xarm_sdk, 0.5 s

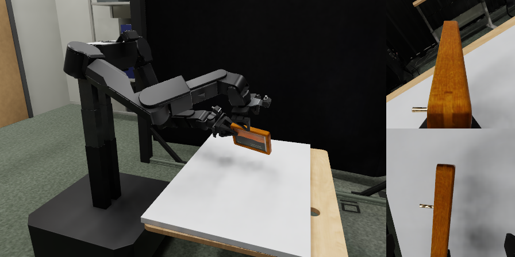R 638 -56 221, 32 41 -85, -19 -85 -48, 89. L 566 27 137, 96 -24 -15, -28 -85 -45, 21. Camera 784 -1146 581, -31 89 -34, 94 33 0
right.set_servo_cartesian([637.5, -55.6, 220.6, -150.5, -11.2, -18.9])
right.set_gripper_position(758)
left.set_servo_cartesian([566.2, 26.6, 136.9, -108.4, -61.9, -87.4])
left.set_gripper_position(178)

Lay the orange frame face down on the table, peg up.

right.set_servo_cartesian([654.9, -23.7, 167.0, -151.2, -10.4, -18.7])
right.set_gripper_position(763)
left.set_servo_cartesian([571.7, 10.9, 140.8, -101.5, -61.6, -90.0])
left.set_gripper_position(0)
